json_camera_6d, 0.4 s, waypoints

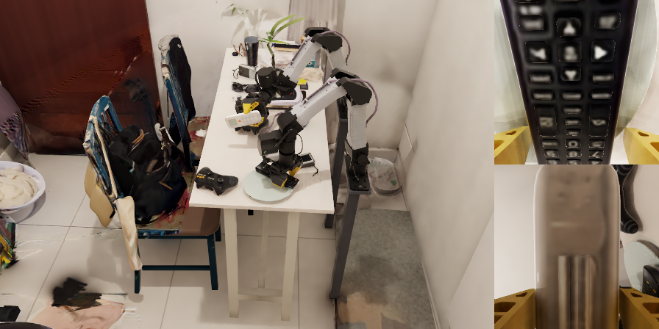R 7 -181 1815, -46 67 -57, 30 73 62, 54. L 141 53 1723, 3 76 64, 63 -52 58, 66. Camera 1203, -1 -76 -65
{"right": {"position": [0.007, -0.181, 1.815], "rotation": [-0.835, -0.115, 0.537, 0.296, 0.729, 0.617], "gripper": 0.054}, "left": {"position": [0.141, 0.053, 1.723], "rotation": [-0.775, -0.388, 0.498, 0.631, -0.515, 0.580], "gripper": 0.066}}

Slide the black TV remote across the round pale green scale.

{"right": {"position": [0.007, -0.182, 1.814], "rotation": [-0.834, -0.117, 0.540, 0.294, 0.734, 0.612], "gripper": 0.030}, "left": {"position": [0.137, 0.044, 1.716], "rotation": [-0.776, -0.412, 0.478, 0.631, -0.493, 0.600], "gripper": 0.066}}
